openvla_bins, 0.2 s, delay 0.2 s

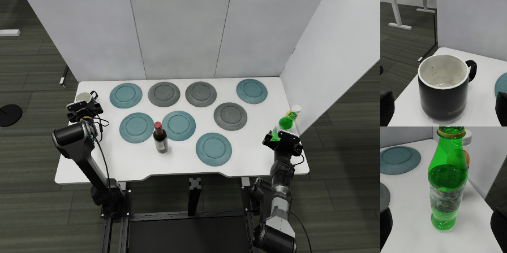R 391 46 947, 32 -51 80, 93 33 -16, 98. L -506 -93 1074, -41 -55 73, 90 -36 23, 98. Camera 1032, 2 -49 -87

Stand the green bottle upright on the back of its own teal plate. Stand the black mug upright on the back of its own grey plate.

128 128 128 128 129 128 249 128 129 128 128 128 127 247
